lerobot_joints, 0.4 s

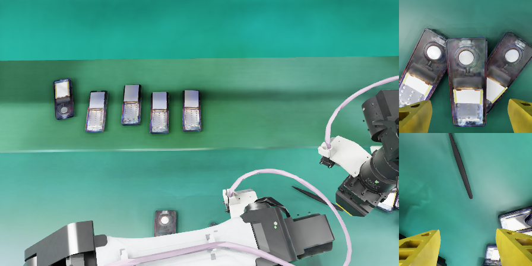R joints 2 76 58 -72 0 -43, 206 -303 121, 0 -1 -100, 71 -71 0, 50. L joints -77 121 99 -66 -10 -87, 117 -87 74, 17 1 -98, 17 -99 2, 66. Camera 13 0 763, 45 -1 -89, -2 -100 0
{"right_j1.pos": 2.3, "right_j2.pos": 75.9, "right_j3.pos": 57.8, "right_j4.pos": -72.1, "right_j5.pos": 0.3, "right_j6.pos": -42.8, "right_grip.pos": 53, "left_j1.pos": -77.3, "left_j2.pos": 121.3, "left_j3.pos": 99.0, "left_j4.pos": -66.1, "left_j5.pos": -9.8, "left_j6.pos": -86.8, "left_grip.pos": 70}

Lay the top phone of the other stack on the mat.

{"right_j1.pos": 2.3, "right_j2.pos": 75.9, "right_j3.pos": 57.8, "right_j4.pos": -72.1, "right_j5.pos": 0.3, "right_j6.pos": -42.8, "right_grip.pos": 53, "left_j1.pos": -77.7, "left_j2.pos": 122.8, "left_j3.pos": 99.2, "left_j4.pos": -66.3, "left_j5.pos": -10.6, "left_j6.pos": -87.7, "left_grip.pos": 70}
